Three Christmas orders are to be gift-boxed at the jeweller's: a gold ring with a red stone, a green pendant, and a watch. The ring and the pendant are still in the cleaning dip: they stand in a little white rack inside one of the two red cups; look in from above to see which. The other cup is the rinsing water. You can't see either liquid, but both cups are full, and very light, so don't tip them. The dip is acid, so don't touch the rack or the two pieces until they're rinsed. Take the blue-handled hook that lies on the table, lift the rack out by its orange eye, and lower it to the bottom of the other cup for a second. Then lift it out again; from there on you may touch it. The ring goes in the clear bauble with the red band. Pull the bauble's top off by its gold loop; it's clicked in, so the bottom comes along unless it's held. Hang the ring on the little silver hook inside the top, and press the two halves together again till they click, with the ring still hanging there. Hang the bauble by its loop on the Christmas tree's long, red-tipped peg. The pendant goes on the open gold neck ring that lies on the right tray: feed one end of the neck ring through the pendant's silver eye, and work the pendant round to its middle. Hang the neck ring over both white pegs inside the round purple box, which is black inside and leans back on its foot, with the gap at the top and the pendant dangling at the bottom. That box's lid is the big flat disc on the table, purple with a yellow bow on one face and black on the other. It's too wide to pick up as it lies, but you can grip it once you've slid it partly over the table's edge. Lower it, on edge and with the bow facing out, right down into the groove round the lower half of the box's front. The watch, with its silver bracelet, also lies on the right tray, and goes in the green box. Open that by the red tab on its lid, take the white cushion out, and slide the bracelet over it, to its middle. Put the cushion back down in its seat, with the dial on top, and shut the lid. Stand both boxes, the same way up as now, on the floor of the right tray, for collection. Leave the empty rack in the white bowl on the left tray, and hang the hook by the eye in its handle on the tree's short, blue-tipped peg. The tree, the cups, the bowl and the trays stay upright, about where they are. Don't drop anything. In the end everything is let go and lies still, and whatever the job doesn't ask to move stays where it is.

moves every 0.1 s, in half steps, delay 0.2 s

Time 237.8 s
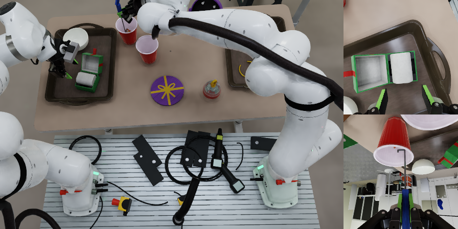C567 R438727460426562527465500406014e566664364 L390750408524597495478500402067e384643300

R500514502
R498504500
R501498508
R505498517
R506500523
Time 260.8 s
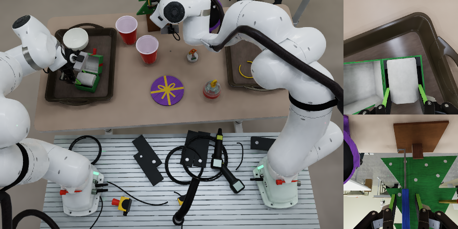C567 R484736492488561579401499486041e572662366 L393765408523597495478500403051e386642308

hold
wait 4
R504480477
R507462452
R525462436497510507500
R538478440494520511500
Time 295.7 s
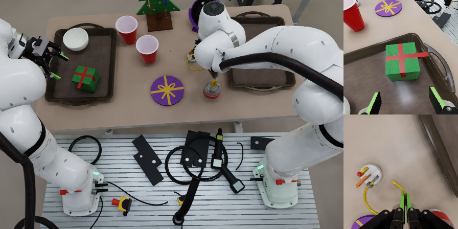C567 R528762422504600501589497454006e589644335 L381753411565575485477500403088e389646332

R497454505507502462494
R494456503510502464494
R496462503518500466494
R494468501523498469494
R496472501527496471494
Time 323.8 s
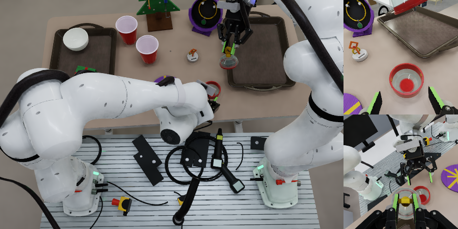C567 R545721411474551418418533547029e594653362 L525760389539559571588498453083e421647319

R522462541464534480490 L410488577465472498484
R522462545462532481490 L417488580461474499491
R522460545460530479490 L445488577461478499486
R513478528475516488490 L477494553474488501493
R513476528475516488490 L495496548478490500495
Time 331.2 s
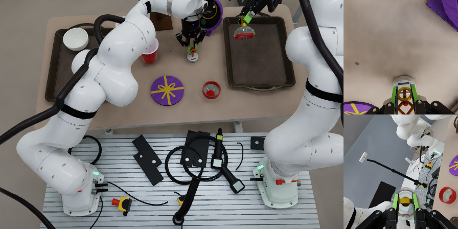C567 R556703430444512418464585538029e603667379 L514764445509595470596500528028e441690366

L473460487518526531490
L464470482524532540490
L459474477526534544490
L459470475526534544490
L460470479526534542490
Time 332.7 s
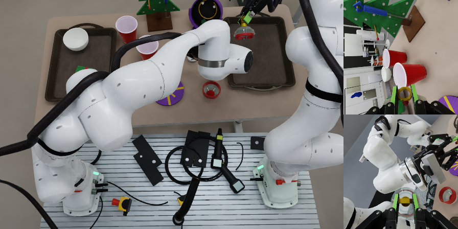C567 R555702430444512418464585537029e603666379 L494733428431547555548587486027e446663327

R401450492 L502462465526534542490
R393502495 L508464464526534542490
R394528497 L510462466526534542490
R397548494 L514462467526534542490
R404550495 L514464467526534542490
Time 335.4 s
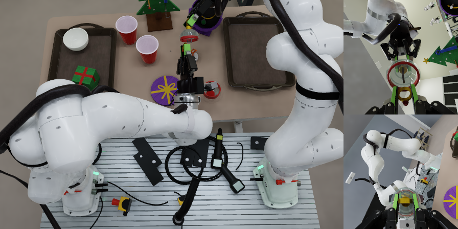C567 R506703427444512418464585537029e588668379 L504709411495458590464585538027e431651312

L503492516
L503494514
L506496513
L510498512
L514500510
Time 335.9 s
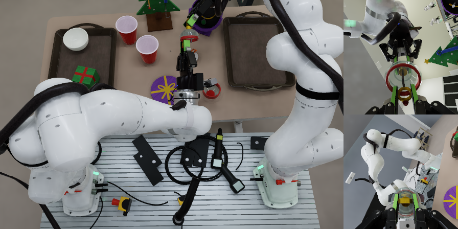C567 R506703427444512418464585537029e588668379 L504708414495458590464585538027e431651313

L516504507
L515506503
L514506499
L511506496
L509506492
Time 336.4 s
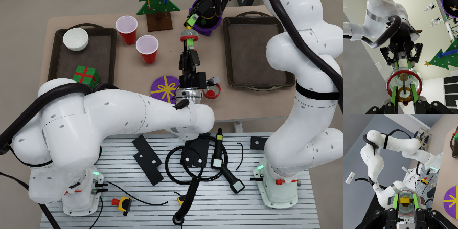C567 R506703427444512418464585538029e588668379 L507708415495458590464585538027e433652313

L503504495
hold
hold
hold
L500500502500500500525
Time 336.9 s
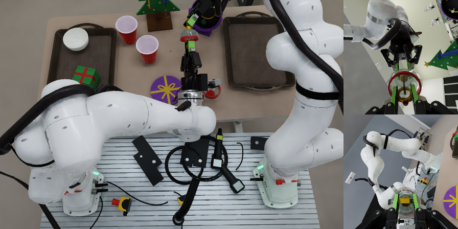C567 R506703427444512418464585538029e588668379 L508709414495458591464585538027e434652313

L500500502500500500525
L502500502500500500525
L502500500500500502517
L502500500500500502508
hold
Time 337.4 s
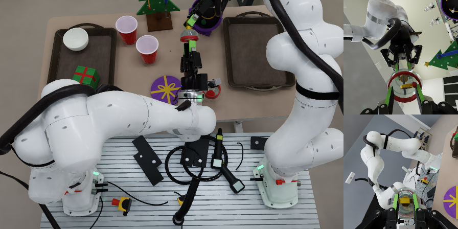C567 R506703427444512418464585538029e588668379 L508709414495458591463585538049e434652313

hold
hold
hold
hold
hold
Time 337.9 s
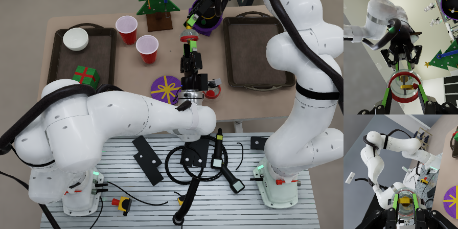C567 R506703427444512418464585538029e588668379 L508709414495458591463585538053e434652313

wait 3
L500504490
L500510480
L500514469
L500516465
L500510480
L499510482
L497508484
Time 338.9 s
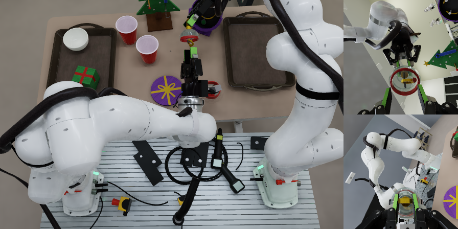C567 R506703427444512418464585538029e588668379 L508712408496458590463585538053e435653312

L500510480
L501510482
L500508488
L499508486
L499508484
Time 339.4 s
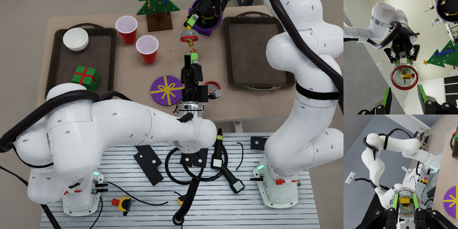C567 R506703427444512418464585538029e588668379 L509714404496458590463585538053e436653310

L499508486
L499504492
hold
hold
hold
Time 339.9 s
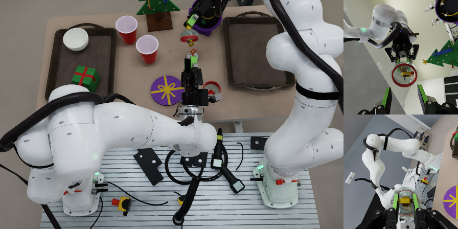C567 R506703427444512418464585538029e588669379 L509715402496458590463585538053e437653310

R504504497504496501490
R509510494509492504490
R518520489516484511490
R523530484521478516490
R527534481525474516490
R525532481525474516490
R525528483525476516490 L477520508477496494500
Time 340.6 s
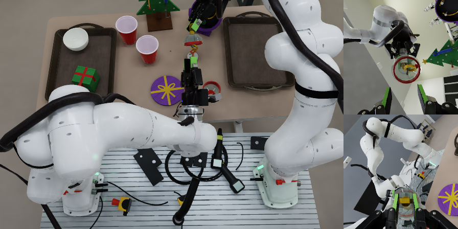C567 R510708424453518414451576543029e588670381 L508715402495458590463585538053e435653310

R527530483525476516490 L454540517453492490500
R527532483525476516490 L439542521441490486495
R527530479525474514490 L437536522445490488495
R527530479525476514490 L439546523447490487494
R527532481525476516490 L441544521448490485500
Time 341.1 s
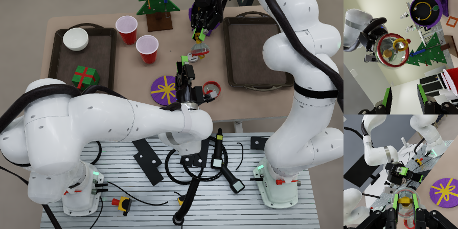C567 R516715420469533411431556545029e586670380 L499722405487489599469595507049e423647311

R527532481526476518490 L438538526448490481495
R527532481525476516490 L436534528450490481500
R527534479525476516490 L439536536449488479494
R527532479525476516490 L444538539451488476500
R527532479525476516490 L462536550452490472495
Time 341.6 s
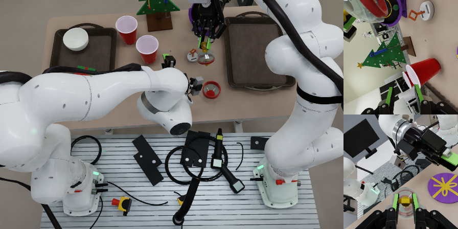C567 R523723415482549415414535538029e586664374 L483733411480537591487591460042e403643315

R525534481525476516490 L474538556454490470500
R527534481525476516490 L507538558455492468494
R527534481525478516490 L530540555457492467500
R529532480525478516490 L556538549461496464493
R529532480525476516490 L562534539463498464500
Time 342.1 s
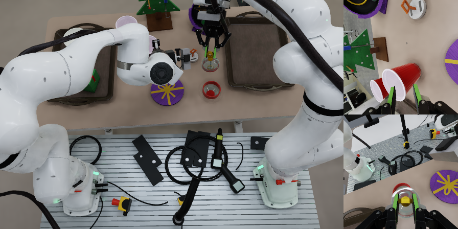C567 R529731411491565425404514524029e587655363 L477743424488576564515566426035e397643318

R518520487516486509490 L543518523477500476500
R511512492509492506490 L539514515480500479500
R504504499503496504490 L534506510486500480500
R508508497505496503490 L540512517484504477500
R506506497505496503490 L531512515486502480500
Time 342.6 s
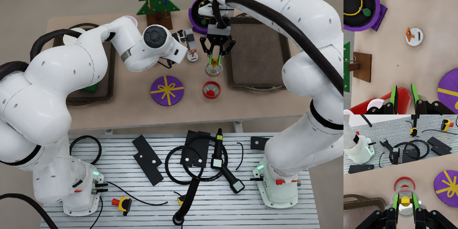C567 R534736408494575435401501511029e589649352 L490749432510590542532537413030e412645323

R504502497 L543508514483506475500
L539506513486506478500
L546506516483508473500
L535508514486506478500
L554502517484514466500
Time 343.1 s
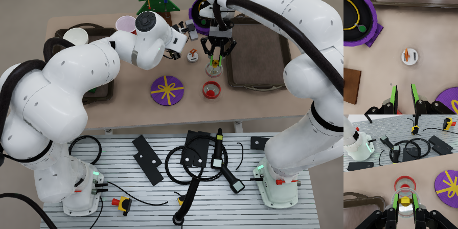C567 R534737407494577436400500509029e589648351 L499751435530591529536518408030e420648327

L568500518480520459500
L552498517486516468500
L519502513496506491500
L499500494
L501494494
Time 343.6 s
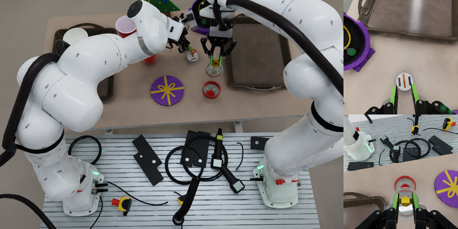C567 R534737407494577436400500509029e589648351 L510752439552584515528500404030e425652333

L494500501
L496502501
hold
hold
hold
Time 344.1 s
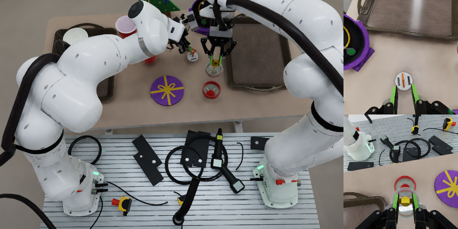C567 R534736407494577436400500509029e589648350 L510751438552584515528500404030e425652333

hold
R500502478
R498502454
R494500436
R493500440
R496516458
R497534472
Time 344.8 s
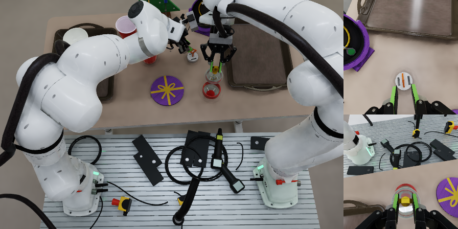C567 R534736397495576436400500508029e590646344 L510751438552584515528500404030e425652333

R497544486
R497542494
R498536500
R498532500
R498522500
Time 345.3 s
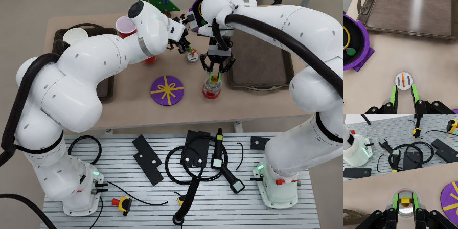C567 R534744393494576436400500509029e590645341 L510751438552584515528500404030e425652333

R498518500
R500516500
R500518500
R500518500
R500512500
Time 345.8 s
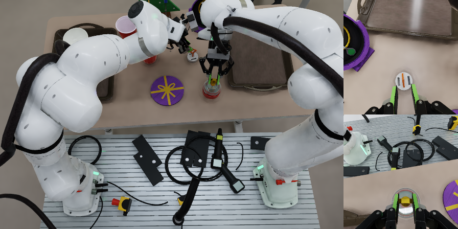C567 R533749393494576436400500509029e590646343 L510751438552584515528500404030e425652333

R500512498
R500514500
R500514500
R500510500
R498506500
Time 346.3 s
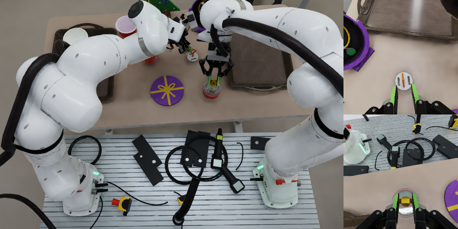C567 R534752393494576436400500509029e590646344 L510751438552584515528500404030e425652333

R498506500
R498506500
R500506500
R500506500
R500506500
R500506500
R498506500
R500506500
R500506500
R500506500
R500506500
R500506500
R500506500
R500500500 L509516504
R500494500 L518530507500498500500
R500490500 L521536512
R500488500 L518526511502498498500
R500482498 L512514508
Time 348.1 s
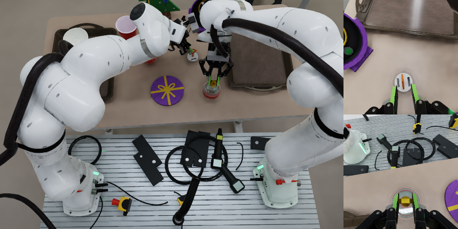C567 R533752393494577436400499509029e590646344 L512756439551585516529500404030e427654334

R500480498 L511514506
R500478498 L511516506
R500486498 L511514506
R502492498 L509512506
R500496498 L511510504
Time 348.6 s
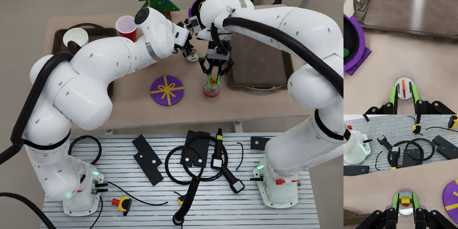C567 R533749394494577436400500509029e590646343 L514760440552584516529500404030e430656336

R500496498 L511510506
R500496498 L507506505
R500494498 L503502504
R500494498 L502500502500498500471
R500496500 L502500502500500500471
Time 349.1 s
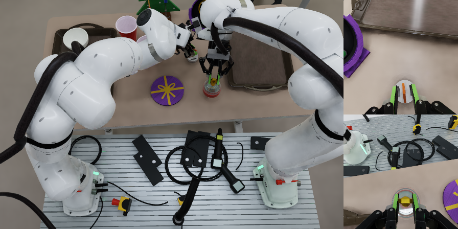C567 R533749393494577436400500509029e590646343 L516762441552584516529500404030e432657337

L502500502500500500474
L502502502500500500484
L502502502498500500493
L500500502
L500500500
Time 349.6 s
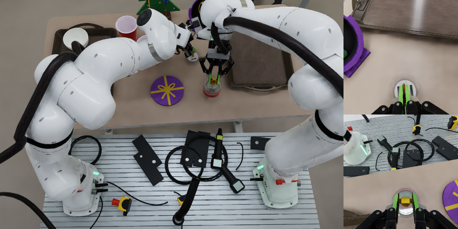C567 R533748393494577436400500509029e590646343 L516762441552584516529500404005e432657337

hold
hold
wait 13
R500470500 L498472500
R500440500 L496444503
R487428517500510500490 L476422515500498498496
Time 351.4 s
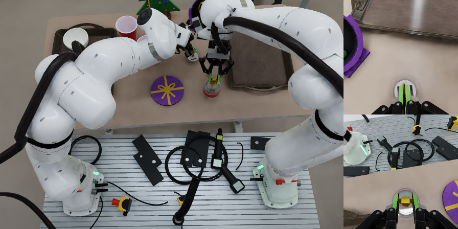C567 R533748393494576436400500509029e590646343 L516761441551584516529500404005e431657337

R475442531500520498490 L454426525
R458478557500532500490 L430440537500496500496
R448498569500540500490 L422440543500494500496
R444504571500544500490 L414444542
R448502562500544500490 L410448541500496500496
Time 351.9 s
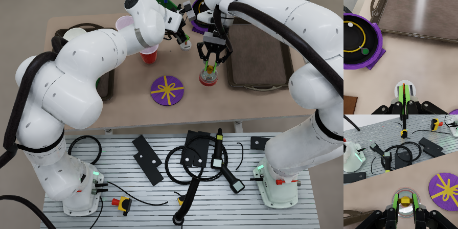C567 R527735402483577438404500527029e590646344 L505745447551584518532500405005e423652334

R452498558500546500490 L408450539500494500496
R455500555500548500490 L409454537500492500496
R459502552500546502490 L406460531500492500496
R458504550502546502490 L402462530500492500496
R464502545502546500490 L397468527500492500496
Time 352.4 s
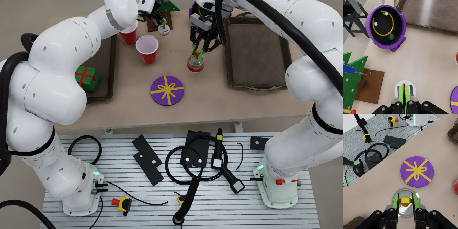C567 R514736418459576450423501564029e590647348 L481732457550584521539500408005e413648333

R465500541502546500490 L397472525500492500496
R464500539502546500490 L394480519500492500496
R467502541502548500490 L395484517500490500496
R468502538500548500490 L392492512500490500496
R470502538500546500490 L394498509502490500496
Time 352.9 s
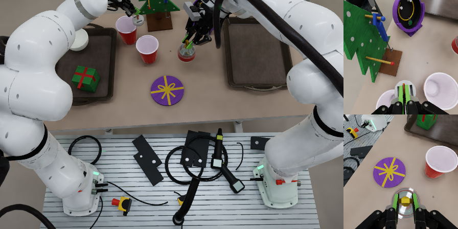C567 R505736431442576472456500590029e590647346 L453726464547584525547500412005e405646331

R472502536502546500490 L393504503502490500496
R472502536502548500490 L392508501502488500496
R473500531502548500490 L394516497500488500496
R474500533502546500490 L393520495500488500496
R476500535502546498490 L397526492502486500496
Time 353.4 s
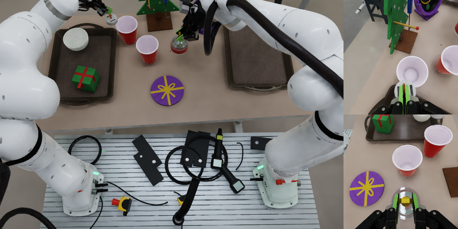C567 R497736441435576498498501600029e589646342 L424728465544584530556500417005e398645328

R476502535502546498490 L398528488502486500496
R476502535502546498490 L401536483502486500496
R478502535502548500490 L401536483502484500496
R479500532502548498490 L405540483504484499496
R479500532504546497490 L409544478504484499496
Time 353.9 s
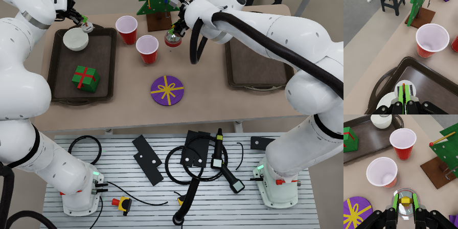C567 R491736450440577525540501592029e586646343 L397737462539585535567499426005e393644327

R483500528502538498490 L447524489502490500496
R489502520502528500490 L484504501
R493498520502524498490 L510490512
R490494514502522500490 L501496506
R487498517502526500490 L494498503
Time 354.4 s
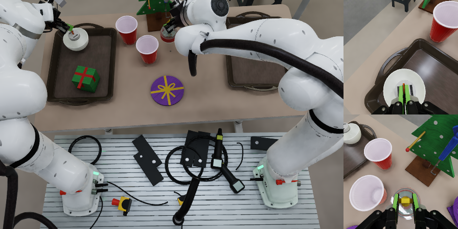C567 R487737457453577543568501573029e583648346 L383744458536585539574500432005e391644326

R489498516502524500490 L497496505
R485498519504528499490 L499496504
R488496514502522500490
R486496521502530500490
R482496526502542500490
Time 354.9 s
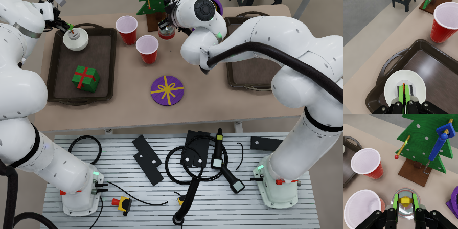C567 R484737460464577552583501556029e579650348 L383743459536585540574500432005e391644327

R475496529504548497490
R472496527504546499490
R472496527502536500490
R468496526502526500490
R459496522502512500490
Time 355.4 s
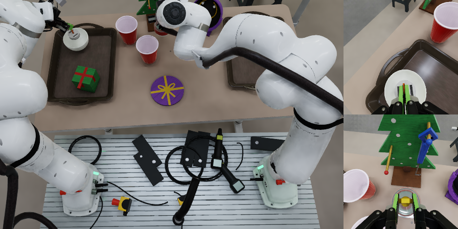C567 R480737467486577562598500522029e570654350 L383743459536585539574500432005e391645327

R455496520
R455498518
R453498519
R469496510
R489496504
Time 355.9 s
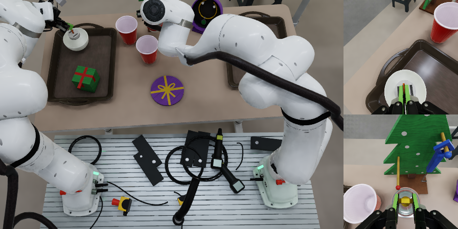C567 R469737472492576564599500513029e561661354 L383743459536585539574500432005e391645327

R502496498
R500496498
R497498496
R498498498
hold
